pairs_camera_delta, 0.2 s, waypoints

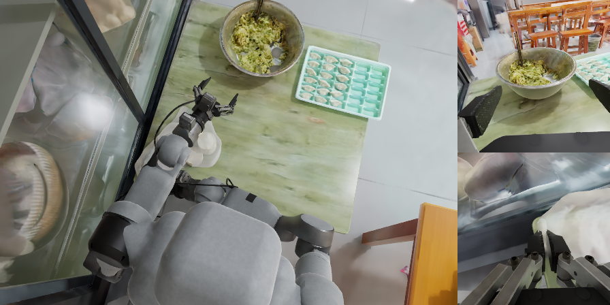R -305 103 1434, -80 -9 59, 41 -80 44, 9. L -13 -219 1295, 50 -72 48, 85 52 -11, 100. Camera 1438, 2 -25 -97

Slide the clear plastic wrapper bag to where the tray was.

R: position x=-1 y=+3 z=+0 rotation rx=-0.4 ry=-0.2 rz=+0.0 grip=-9
